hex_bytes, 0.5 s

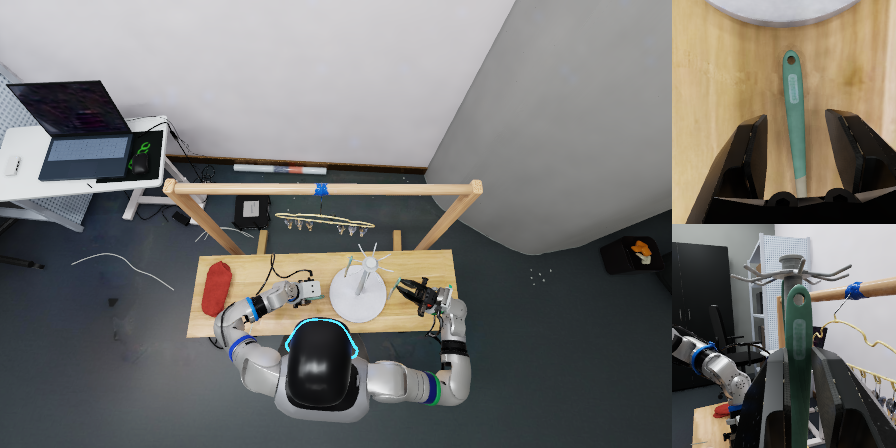R 178 811 151, -86 -37 36, 39 1 92, 15. L -83 1107 166, 42 91 5, 13 0 -99, 36. Camera 1161, 1 93 37, 100 -1 0

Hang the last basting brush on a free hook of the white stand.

8C48468C3800800800FFF8058017FF800800800880
